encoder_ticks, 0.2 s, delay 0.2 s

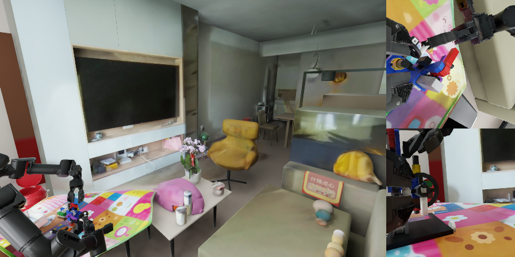R joints -16 -47 41 -74 -114 44 37, 396 -120 109, 41 91 -7, -10 -3 -99, 13. L joints -78 23 -93 -62 35 -12 -83, 423 -15 205, -50 -52 -69, -72 69 0, 26. Camera -243 -1218 1021, 89 39 -24, 41 -91 0
1871,1508,2516,1204,756,2553,2467,13,1156,2310,995,1344,2442,1913,1108,26

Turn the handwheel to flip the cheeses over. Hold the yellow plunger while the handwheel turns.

1870,1512,2518,1211,761,2552,2473,0,1157,2309,995,1346,2442,1912,1107,26
